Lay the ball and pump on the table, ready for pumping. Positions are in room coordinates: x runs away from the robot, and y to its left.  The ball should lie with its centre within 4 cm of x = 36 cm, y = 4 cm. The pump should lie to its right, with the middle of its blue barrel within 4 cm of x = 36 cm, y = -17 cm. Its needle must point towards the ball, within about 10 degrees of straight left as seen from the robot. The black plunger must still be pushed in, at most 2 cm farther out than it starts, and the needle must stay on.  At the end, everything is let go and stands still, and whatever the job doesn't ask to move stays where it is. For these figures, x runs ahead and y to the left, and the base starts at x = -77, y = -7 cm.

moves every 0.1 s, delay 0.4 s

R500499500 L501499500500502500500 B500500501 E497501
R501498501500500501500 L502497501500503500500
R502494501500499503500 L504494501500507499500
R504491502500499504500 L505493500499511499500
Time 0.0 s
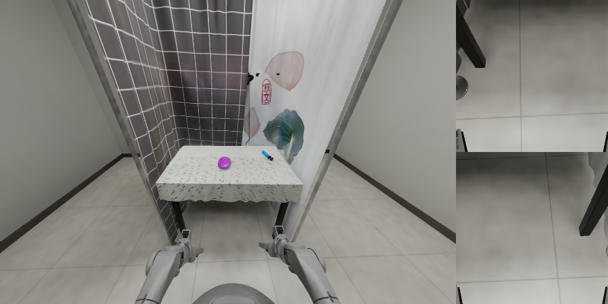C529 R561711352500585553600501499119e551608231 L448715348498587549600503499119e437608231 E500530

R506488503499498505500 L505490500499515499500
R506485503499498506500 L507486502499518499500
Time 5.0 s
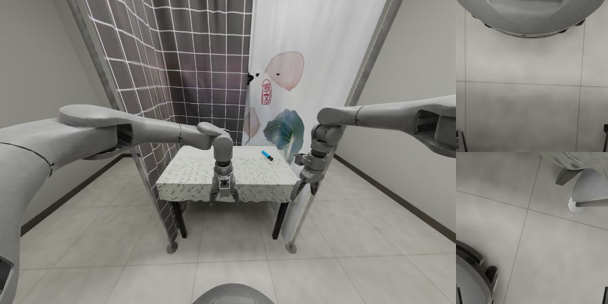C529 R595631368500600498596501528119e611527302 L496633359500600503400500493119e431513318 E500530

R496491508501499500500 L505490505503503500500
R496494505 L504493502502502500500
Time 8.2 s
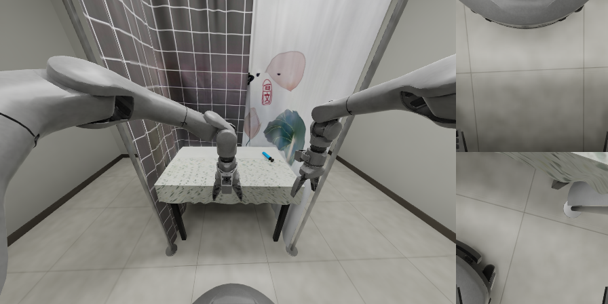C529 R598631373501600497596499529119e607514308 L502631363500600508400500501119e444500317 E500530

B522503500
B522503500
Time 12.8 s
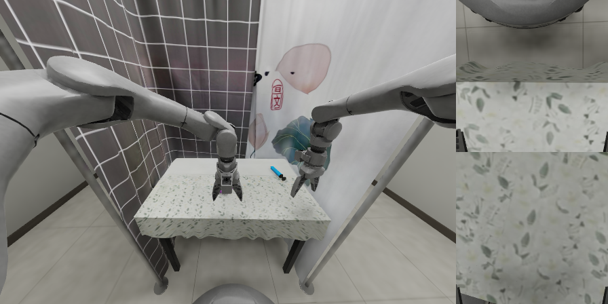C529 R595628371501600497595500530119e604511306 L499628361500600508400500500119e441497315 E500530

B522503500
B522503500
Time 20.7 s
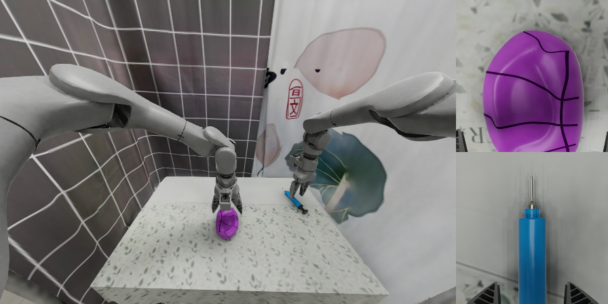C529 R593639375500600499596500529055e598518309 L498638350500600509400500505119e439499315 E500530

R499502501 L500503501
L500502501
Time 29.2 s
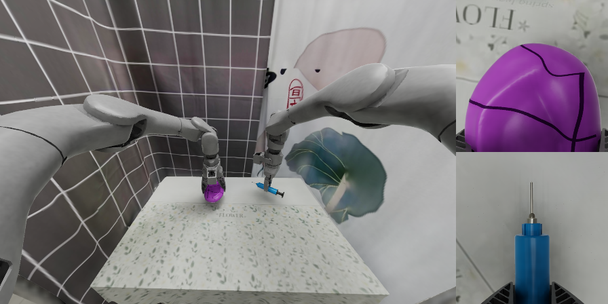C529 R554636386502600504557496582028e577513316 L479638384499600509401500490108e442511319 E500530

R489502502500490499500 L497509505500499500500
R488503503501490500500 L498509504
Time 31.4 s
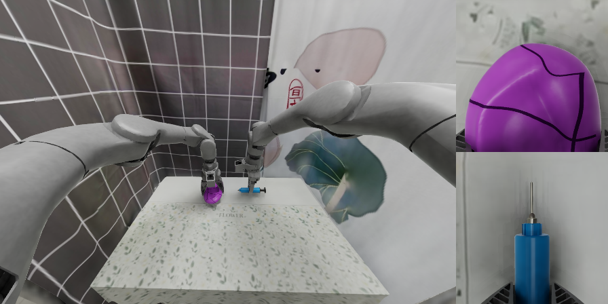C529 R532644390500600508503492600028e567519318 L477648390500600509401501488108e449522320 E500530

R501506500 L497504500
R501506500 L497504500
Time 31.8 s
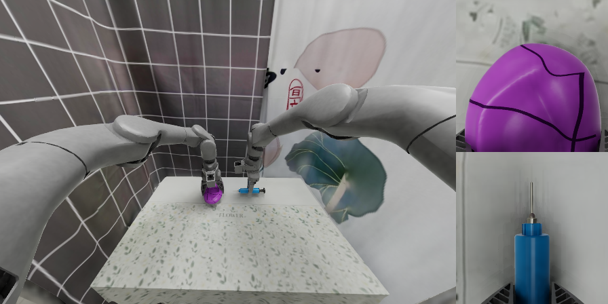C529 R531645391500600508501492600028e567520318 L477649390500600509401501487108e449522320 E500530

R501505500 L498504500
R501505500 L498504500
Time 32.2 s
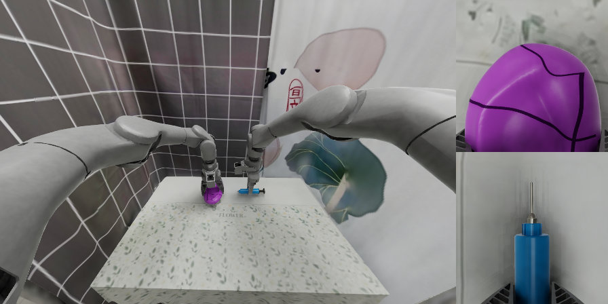C529 R531646391500600509500491600028e567521319 L477649390500600509401501487108e449522320 E500530

R502505501 L497504500
R502505501 L497504502
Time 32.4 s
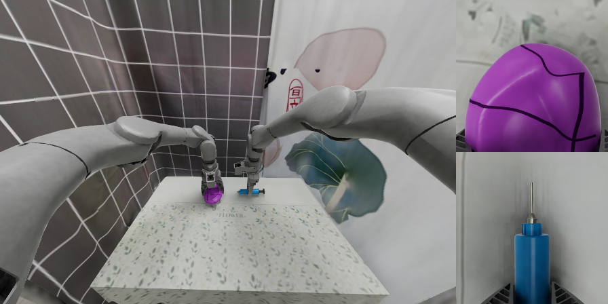C529 R531647390500600509500491600028e567521319 L477650390500600509401501487108e449523320 E500530

R502505501 L497504501
R502505501 L497504500
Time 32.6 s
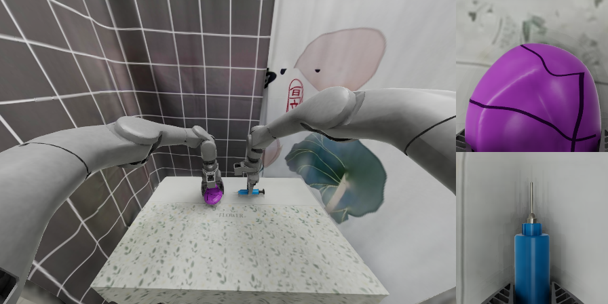C529 R531647390500600509500491600028e567522319 L477650390500600509401501488108e449523320 E500530

R501504501 L497504500
R501503501 L497503501
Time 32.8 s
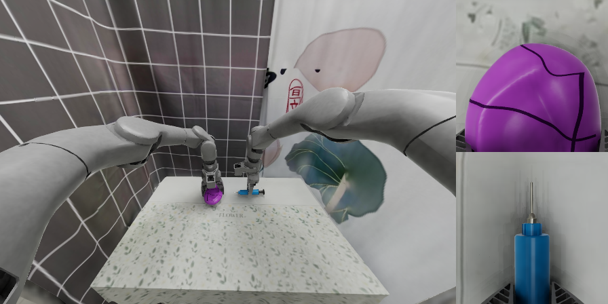C529 R531648390500600509500491600028e567522319 L477650390500600509401501488108e449523320 E500530

R502503501 L497503501
R502502501 L497503500
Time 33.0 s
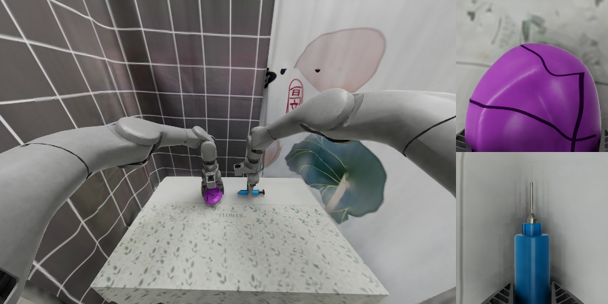C529 R531648390500600509500491600028e567523319 L477650390500600509401501488108e450523320 E500530

R502502501 L497503500
R502502501 L498502501
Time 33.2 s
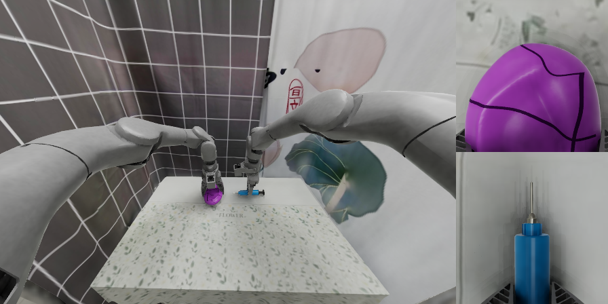C529 R531649390500600509500491600028e566523319 L477651390500600509401501488108e450523320 E500530

R501501500 L499501501
hold
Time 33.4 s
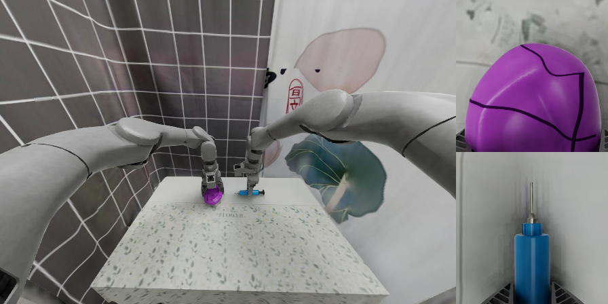C529 R531649390500600509500491600028e566523319 L477651390500600509401501488108e450523320 E500530

hold
hold
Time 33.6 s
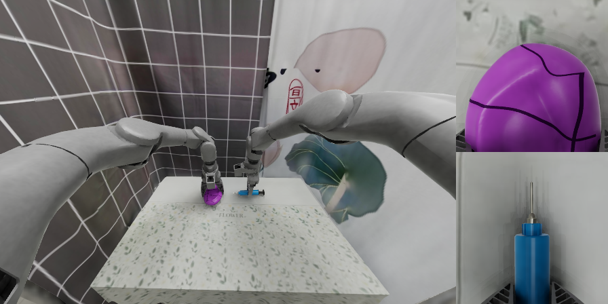C529 R531649391500600509500491600028e566523319 L476651390500600509401501488108e450524321 E500530

hold
R500500500500500500515 L500500500500499500514
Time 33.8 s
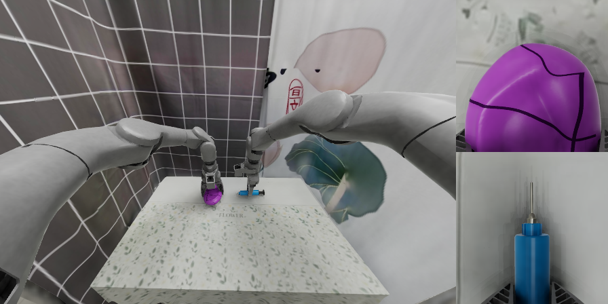C529 R531649391500600509499491600028e566523319 L476651390499600509401500488108e450524321 E500530

R500500500500500500515 L500500500500499500512
R500500500500500500511 L500499501500499500509
R500499501
R500497501 L501497500
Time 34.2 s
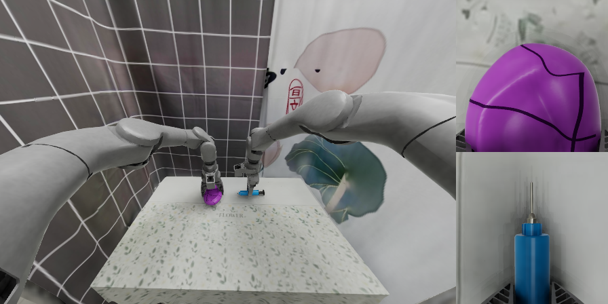C529 R531649390500600509499491600031e566523319 L476651390499600509401500488109e450524321 E500530

R500495500 L501496499
R500487500500500500522 L500489500
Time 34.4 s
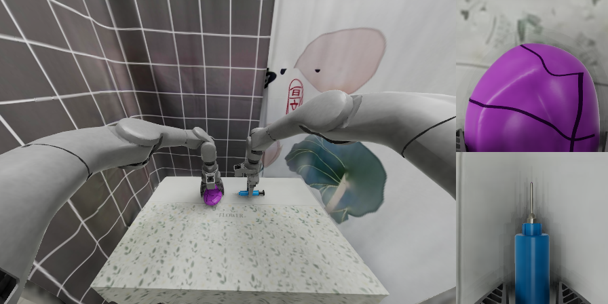C529 R531649390500600509499491600041e566523319 L476651390499600509401500488117e450524321 E500530

R500481499499500500522 L500483501
R502467497499500501540 L501471503
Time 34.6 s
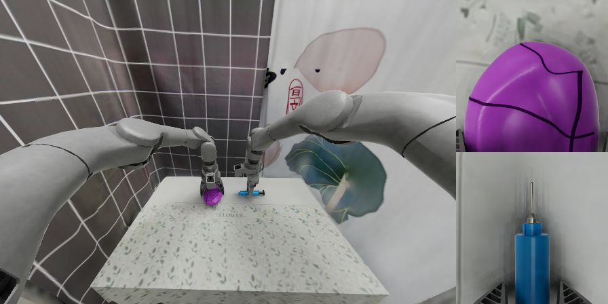C529 R531649391500600509499491600042e566523319 L476651390499600509401500487118e450524321 E500530

R504458495500500501540 L501462503
R509453490500501501540 L500456503
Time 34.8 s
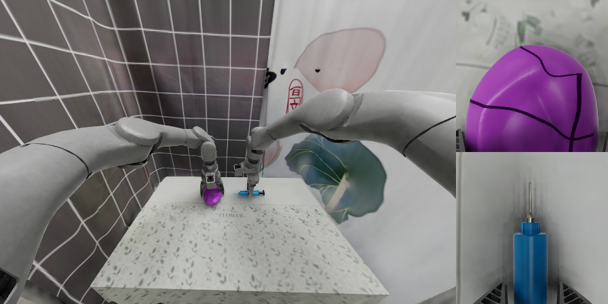C529 R531648391500600509499491600047e567522319 L476650390499600508401500488118e449523320 E500530

R514454483500501501526 L498454501
R517461482500501501513e526466485 L498458501
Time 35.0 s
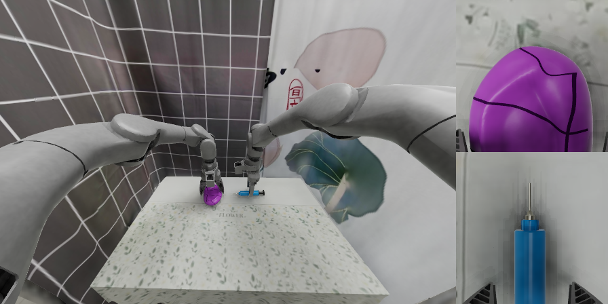C529 R532644390501600509499491600069e567518318 L476647389499600508401500487118e448520320 E500530

R518468485e525474486 L498464501
R512479489 L499475501
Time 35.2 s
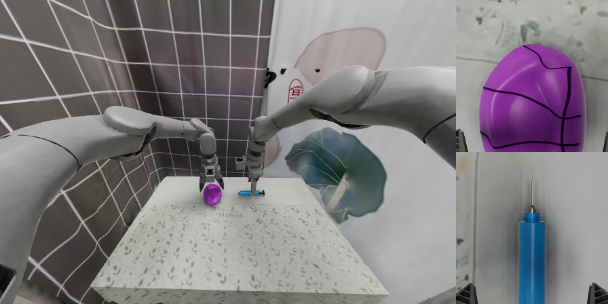C529 R533636389500600509499491600101e570511317 L476639390499600508401500487118e446516320 E500530

R507486494 L500484501
R504493498 L501492500
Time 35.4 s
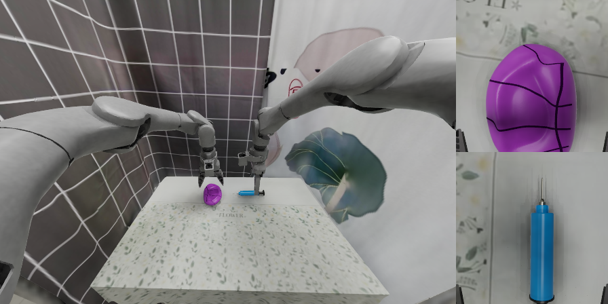C529 R536627385500600508499492600118e574503314 L475631390499600508401500487118e444511319 E500530

R502497500 L501496500
L501498500
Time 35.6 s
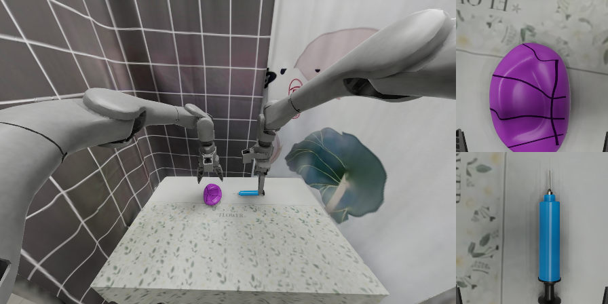C529 R540622382500600508499492600119e578499311 L475624390499600509401500487118e443508318 E500530

L501498499
L501498499
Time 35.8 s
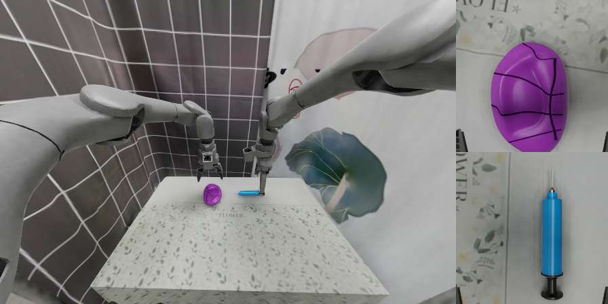C529 R540620381499600508500492600119e580497310 L475622390499600509401500487118e443507318 E500530

hold
hold
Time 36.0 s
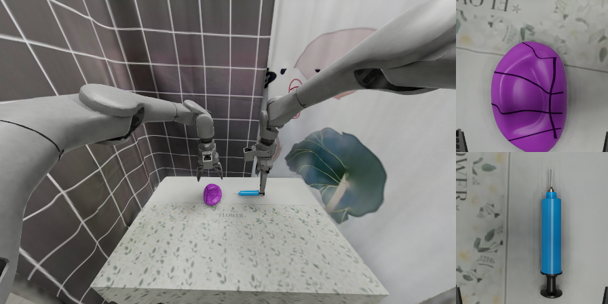C529 R541619381499600509500491600119e580496310 L475622390499600509401500487118e443506317 E500530

hold
hold
hold
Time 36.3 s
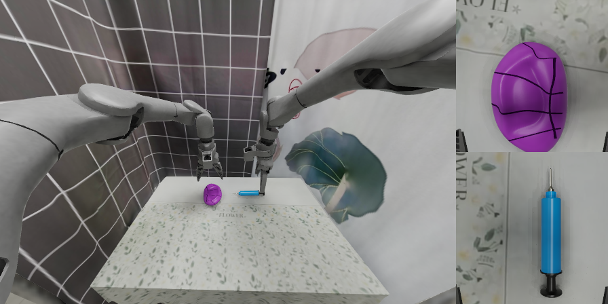C529 R541619381499600509500491600119e580496310 L475621390499600509401500487118e443506317 E500530

hold
hold
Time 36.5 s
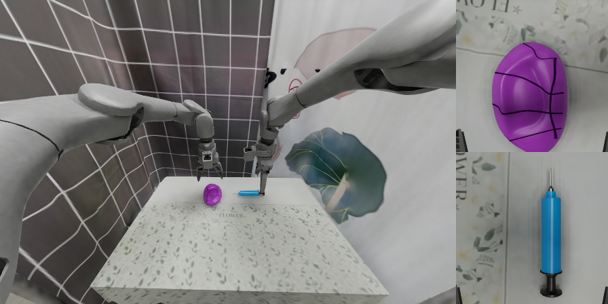C529 R541619381500600509500491600119e580496310 L475621390499600509401500487118e443506317 E500530

hold
hold
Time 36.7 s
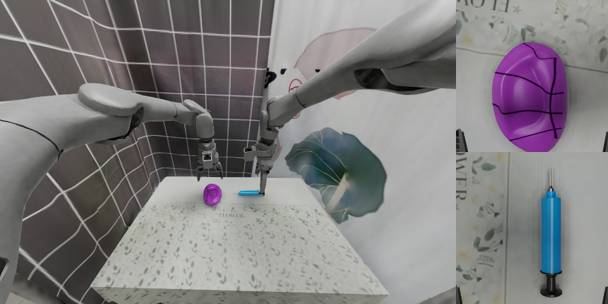C529 R541619381500600509500491600119e580496310 L475621390499600509401500487118e443506317 E500530

hold
hold
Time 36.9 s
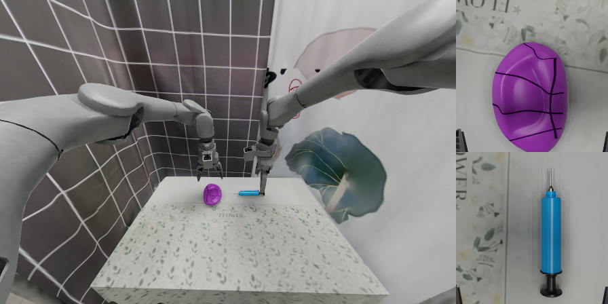C529 R541619381500600509500491600119e580496310 L475621390499600509401500487118e443506317 E500530

hold
hold
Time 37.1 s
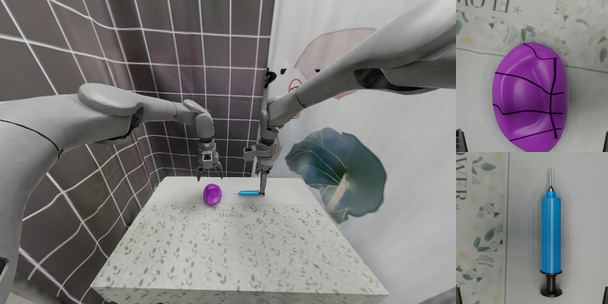C529 R541619381500600509500491600119e580496310 L475621390499600509401500487118e443506317 E500530

hold
hold
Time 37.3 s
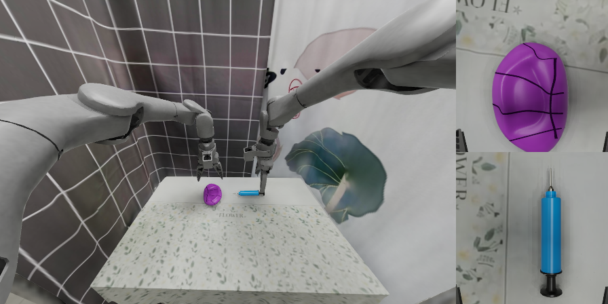C529 R541619381500600509500491600119e580496310 L475621390499600509401500487118e443506317 E500530

done
